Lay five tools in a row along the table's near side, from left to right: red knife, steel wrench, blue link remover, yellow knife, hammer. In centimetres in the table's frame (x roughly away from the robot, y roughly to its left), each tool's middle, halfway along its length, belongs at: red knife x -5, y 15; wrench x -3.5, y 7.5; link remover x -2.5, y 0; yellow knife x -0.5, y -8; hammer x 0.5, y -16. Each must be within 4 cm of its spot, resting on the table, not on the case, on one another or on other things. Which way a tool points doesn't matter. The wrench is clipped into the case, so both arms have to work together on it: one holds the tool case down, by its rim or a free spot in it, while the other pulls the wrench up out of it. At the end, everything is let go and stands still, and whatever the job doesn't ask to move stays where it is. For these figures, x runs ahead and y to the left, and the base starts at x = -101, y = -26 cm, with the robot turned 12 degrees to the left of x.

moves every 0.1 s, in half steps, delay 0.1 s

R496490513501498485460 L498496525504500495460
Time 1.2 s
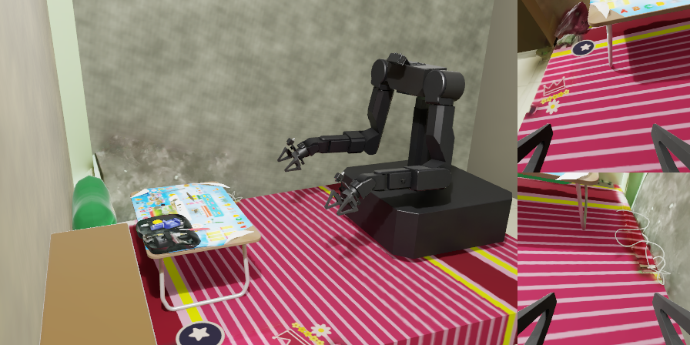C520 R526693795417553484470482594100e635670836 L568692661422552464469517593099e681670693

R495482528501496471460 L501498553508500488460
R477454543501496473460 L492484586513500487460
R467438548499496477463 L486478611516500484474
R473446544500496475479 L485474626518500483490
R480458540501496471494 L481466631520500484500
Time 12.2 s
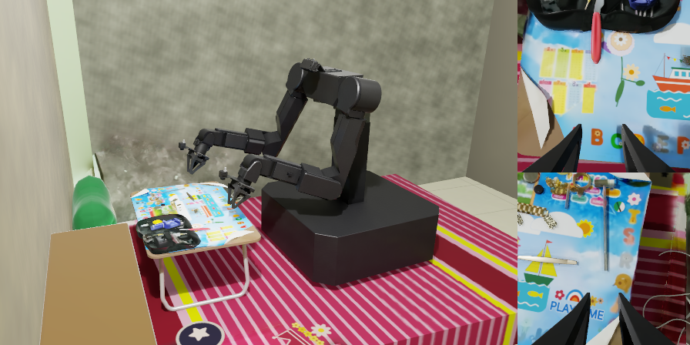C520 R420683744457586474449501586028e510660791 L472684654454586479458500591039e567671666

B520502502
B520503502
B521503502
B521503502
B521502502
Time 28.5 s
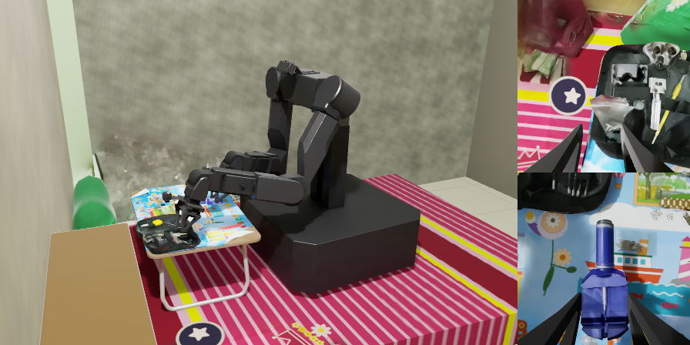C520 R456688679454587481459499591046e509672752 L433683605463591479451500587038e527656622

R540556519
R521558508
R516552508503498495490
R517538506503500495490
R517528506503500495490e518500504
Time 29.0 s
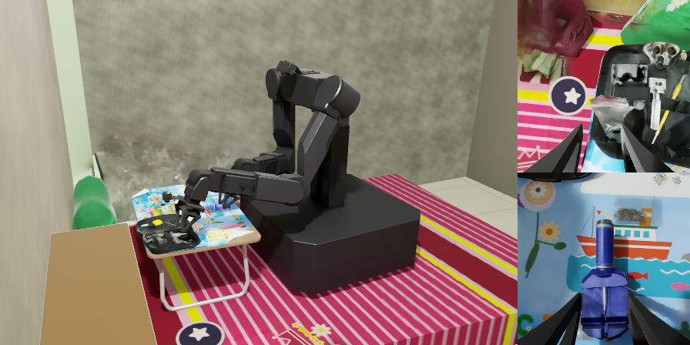C520 R461697682452585479460500592046e518673758 L433683605463591479451500587038e527656622

R516518503
R516512503
R516512503
R516512503
R516512503
R518512504
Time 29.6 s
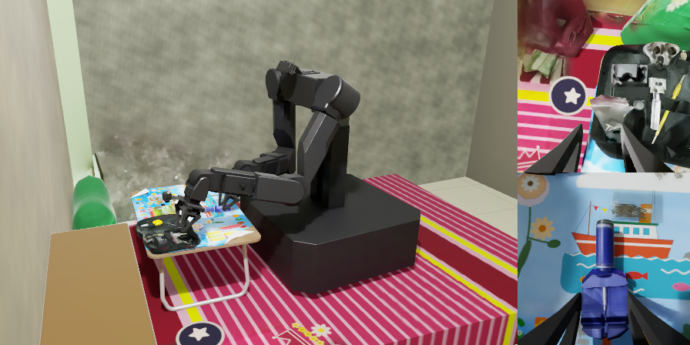C520 R461698682452585480460499592046e519673758 L433683605463591479451500587038e527656622

R516510503
R517510502
R514510502
R513510502
R513510502
R513510502
R513510502
R513510502
R513510502
R513510502
R512510503
R510510503
R513510502
R513510502502500496521
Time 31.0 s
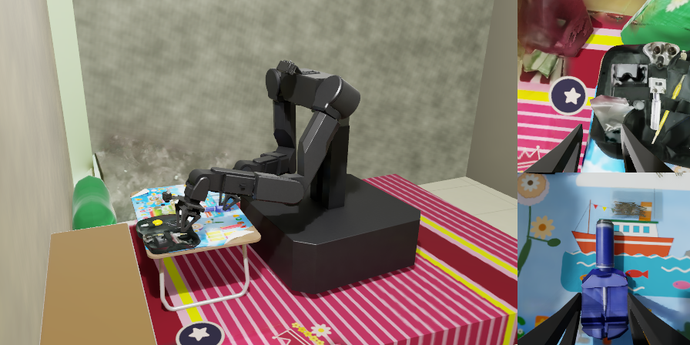C520 R461699683452585479461500592046e519673758 L433683605463591479451500587038e527656622

R513510502502500496521
R511508501502498496520
R496492494
R495494493
R495494493
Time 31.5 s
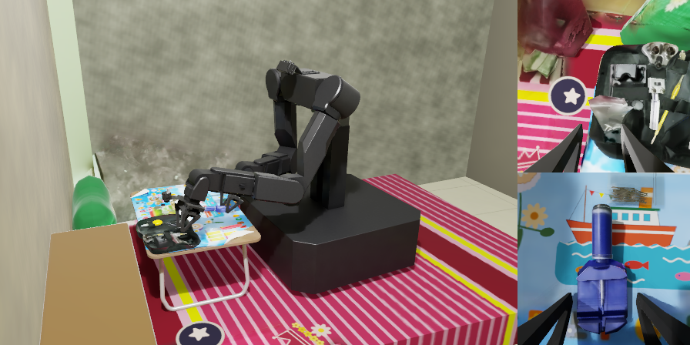C520 R463701684454587481461500592066e521673759 L433683605463591479451500587038e527656622

R496494494
R496464494
R495436493
R461410479497500507500
R423392461493502510500
R381414439492504512484
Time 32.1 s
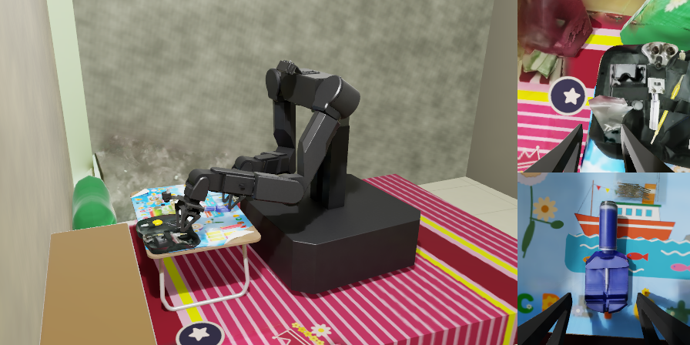C520 R464694683460590483459499591066e517673756 L433683605463591479451500587038e527656622

R365448431493506510484
R365486435501506503492e405476417
R370496438503506499500
R371494436502506496500
R366490436503506499500
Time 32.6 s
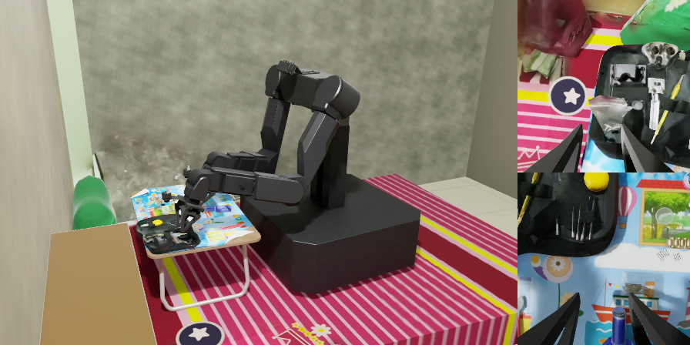C520 R436687666459589481460501592050e495667738 L433683605463591479451500587038e527656622

R367490439504506502500
R375494438503504499500e398424431
R393504449e409424444
R400506463507504503500
R446524479
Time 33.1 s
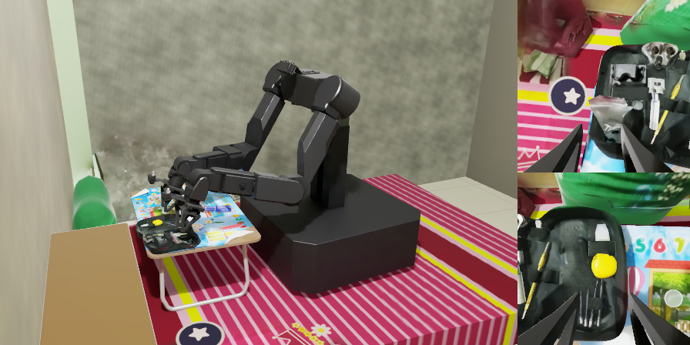C520 R408687651459589482462501592050e474654722 L433683605463591479451500587038e527656622

R481536489
R494524499
R494506504
R492490498
R491488496
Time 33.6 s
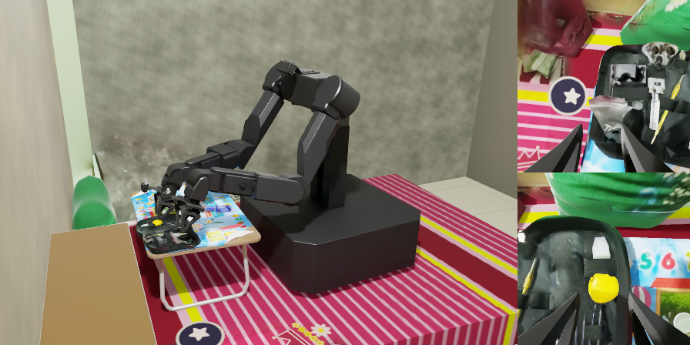C520 R404693650460590485462499593050e470649718 L433683605463591479451500587038e527656622

R491488496
R491488496
R495492497
R496492498
R496492498
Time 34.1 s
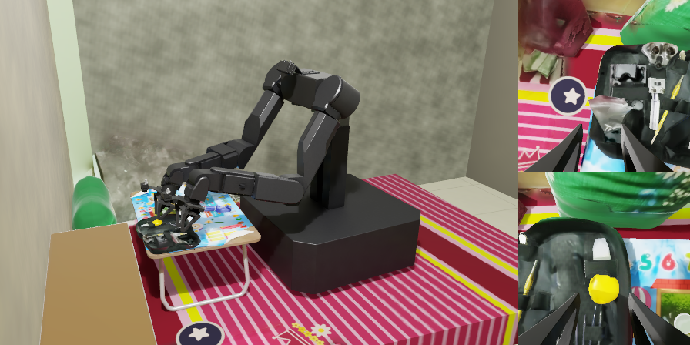C520 R404692649460590484463500593050e470649718 L433683605463591479451500587038e527656622

R496492498
R496494498
R496494498
R496494498
R496494498
R496494498
R498496499
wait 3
R501504498
R501508498
R503518499
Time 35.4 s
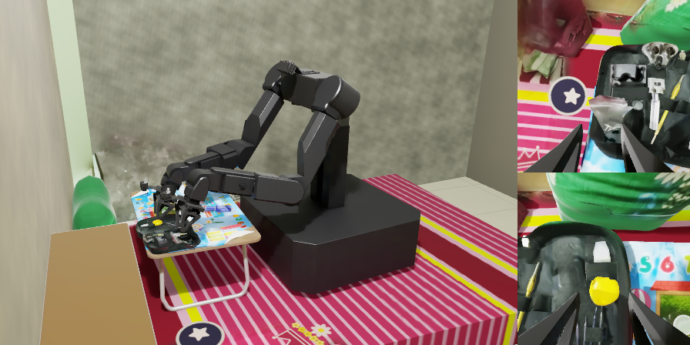C520 R403692649459590483463500593050e470649718 L433683605463591479451500587038e527656622

R502526501
R502532505502502496500
R503532504e488490503
R502530501e485488504
R494524508506498501500
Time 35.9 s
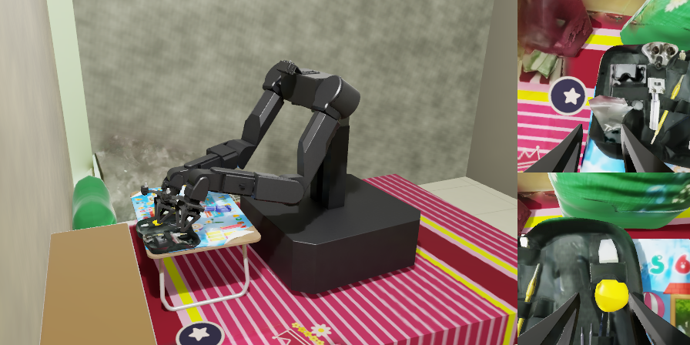C520 R404696646459589481463502593050e470648717 L433683605463591479451500587038e527656622

R494526517
R497526516
R501526516504502495500
R505526518504502495500
R507526517503502495500
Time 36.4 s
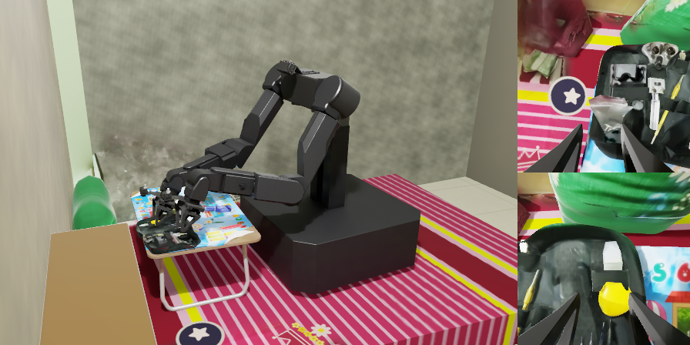C520 R402696646457588482463501593050e468647716 L433683605463591479451500587038e527656622

R507526517503502495500
R506524516503502495500
R506524516503502495500
R506522516504502495500
R506522516504502495500
R506520516
R505518513
R505518513
R505518513
R505518513
R505518513
R505518513
R505518513
R505518513
R505518513
R505518513
R506518510504502497492
R507518508504502497492
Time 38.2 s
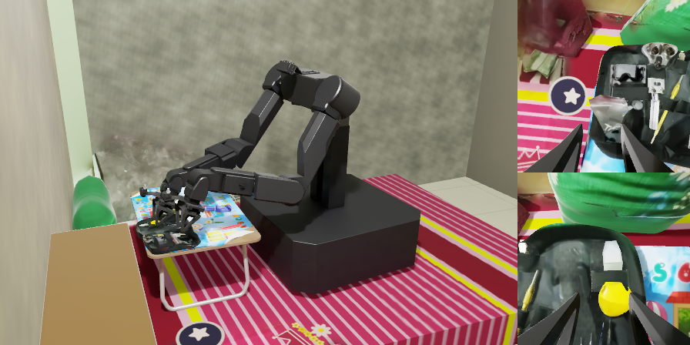C520 R402697646457589482463501593048e468646716 L433683605463591479451500587038e527656622

R512518503503500495495
R514516498
R515516496
R515518496
R514518498e496494500
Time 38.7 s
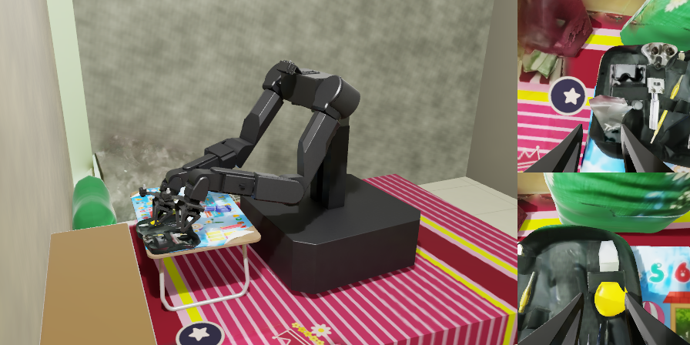C520 R402697647457589483464501593042e468646716 L433683605463591479451500587038e527656622

R514518498e495496502
R515518501505496498500
R513518504
R514518502
R513518504
R513518504
R513518504
R513518504
R513518504
R513518504
R513518504
R513518504
R512508503
R508500502
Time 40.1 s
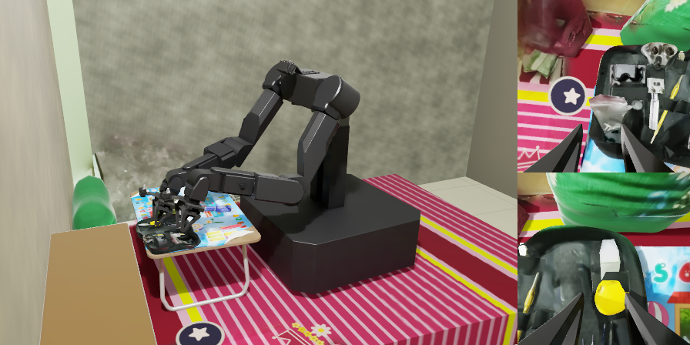C520 R402697646458589482464502593042e467645715 L433683605463591479451500587038e527656622

R504492502503498499505
R501488503502498501505
R497486505
R492484507e487494514
R493484501e488494512
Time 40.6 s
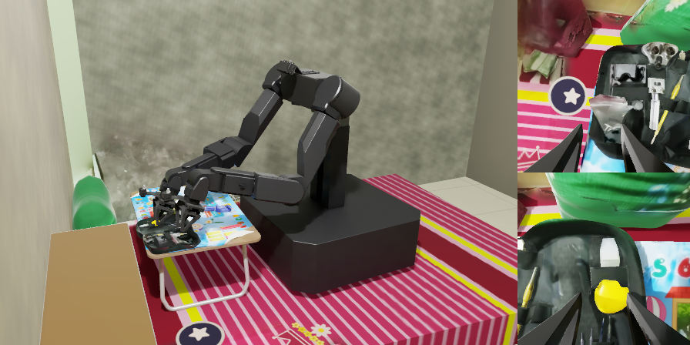C520 R403697647461591484464501593046e466645716 L433683605463591479451500587038e527656622

R492480494499498506500
R493474486497498505500
R496476485497498505500
R496478485497498505500
R496476485497498505500
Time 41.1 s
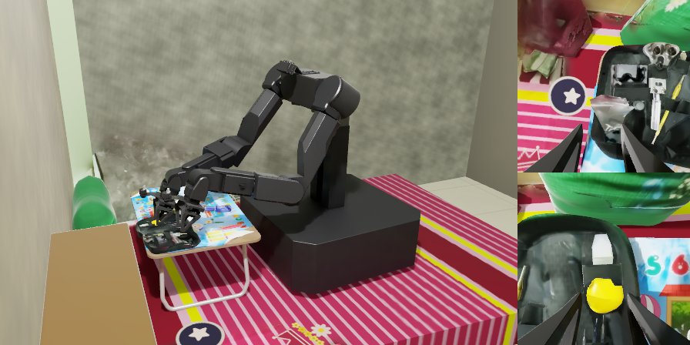C520 R403698649461591485465500594046e465644717 L433683605463591479451500587038e527656622

R498480486496498505500
R495484491
R496490494
R499496497
R498496499
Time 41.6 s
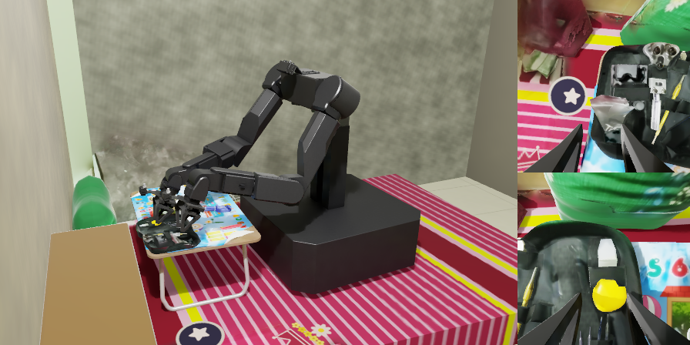C520 R402696647460590484464501593046e465644717 L433683605463591479451500587038e527656622

R496496500
R498496499
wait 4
R499502502
R498504504
R498508508500500500505
R499508511501500498505
R500514513
R500518513
R502522510
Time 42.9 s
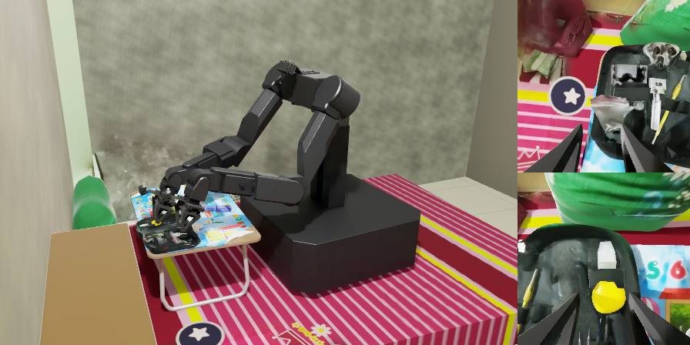C520 R402695647459589483463501593050e465644718 L433683605463591479451500587038e527656622

R504526511e493494505
R506532512e491494505
R499528515506500501500
R498522514
R501518512
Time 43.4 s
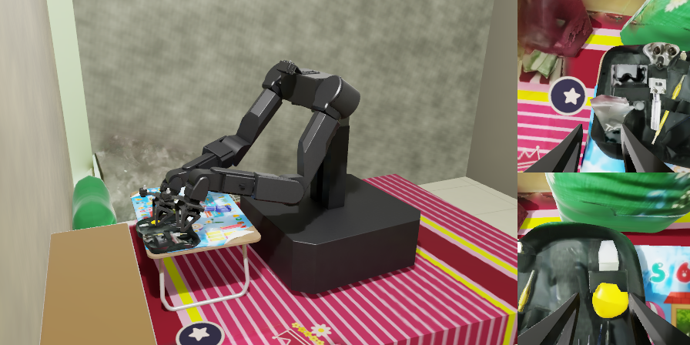C520 R402698647458589482463501593050e464644718 L433683605463591479451500587038e527656622

R502514510
R503512508
R503512508
R503512508
R501510507
R501508507
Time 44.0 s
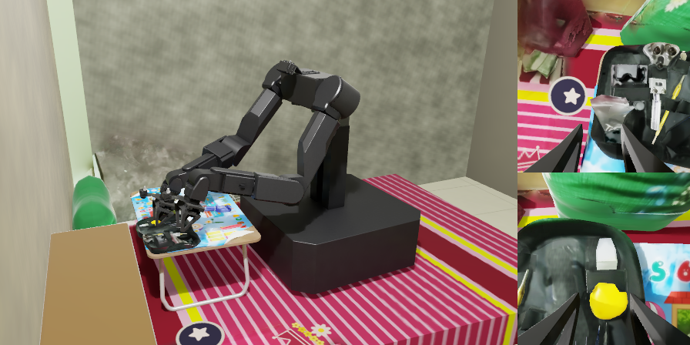C520 R402699648458589483463501593050e464644718 L433683605463591479451500587038e527656622

R501506507
R499504506
R500504504
R500504504
R500502504
R500502504
R498502504
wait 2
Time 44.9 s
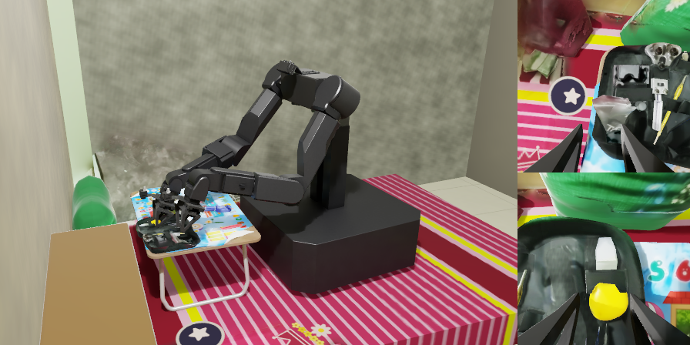C520 R402699648459589483463500593050e464644718 L433683605463591479451500587038e527656622

hold
hold
R502502501501500498490
R502504501501500498490
R500502500500500500495
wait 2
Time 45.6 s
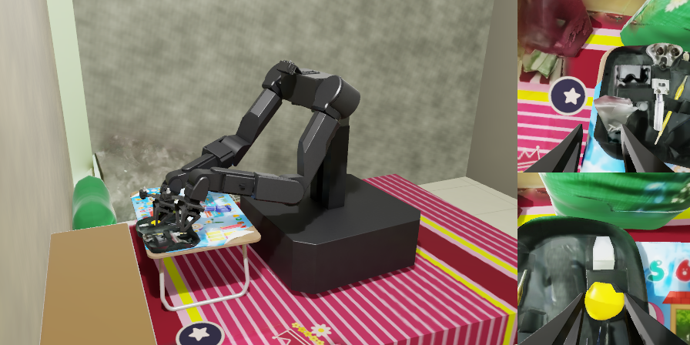C520 R402700648459590484463500593040e464644718 L433683605463591479451500587038e527656622

hold
R503502499500500500461
R503502499500500500461
R503502499500500500464
R501500498500500500464
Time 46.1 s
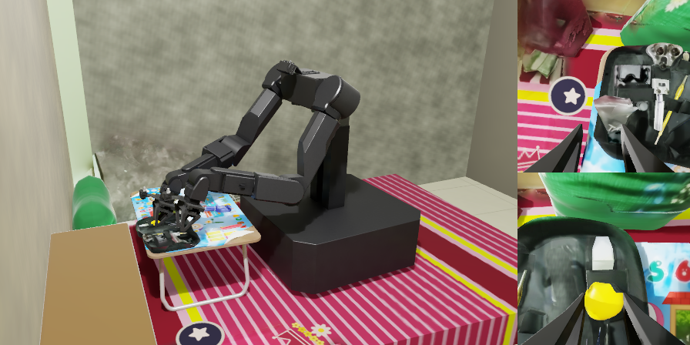C520 R402700648459589484463500593037e464644718 L433683605463591479451500587038e527656622

R501500498500500500464
R503496499
R503492499
R503488499
R505484498
R521482503
R536478508e507522537
R555462511496496503490e510530549
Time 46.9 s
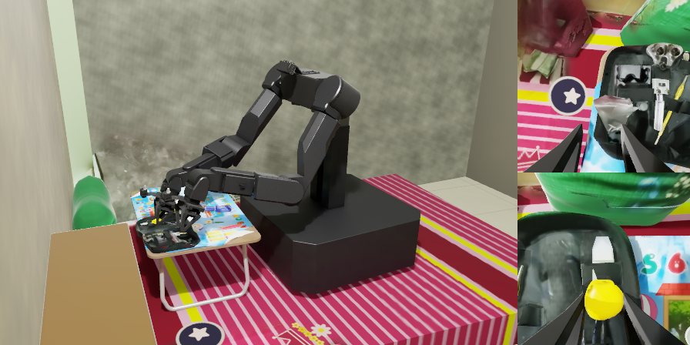C520 R404698651460591486466499594037e464645721 L433683605463591479451500587038e527656622

R560438509496494503490
R567422523492492507490 Le501494489
R579424540491492509490 Le500494487
R591454574492494507490 L500498496
R601478586493494505490 L498496499
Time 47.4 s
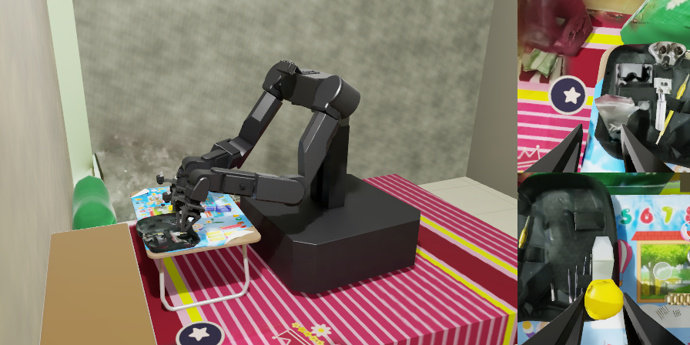C520 R419689662461591487466499594037e467652737 L433683605463591479451500587038e527655621

R603484591494494504490 L496498503
R603482589494492504490
R599476590493494505490
R603478591492494503490e540502610
R597490584492494503490e541498604 L480502515
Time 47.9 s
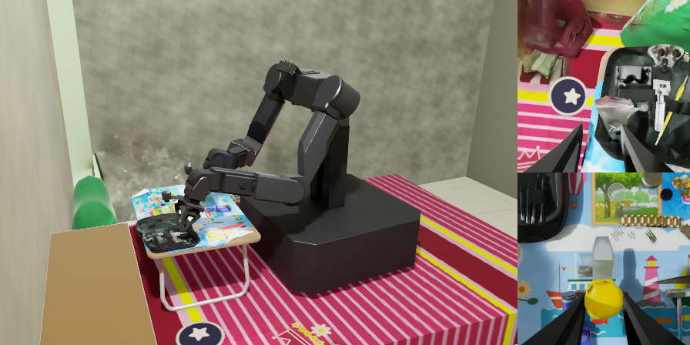C520 R441689688460591487466498594037e478659763 L433683605463590479451500587038e526654621

R588496580494492504490 L459502529
R562524545495494502490 L433504552501508498500
R540546519 L421508568501514498500e429462524
R518544500 L428518563501512498500e431460523
R511540501 L439528548500508496500
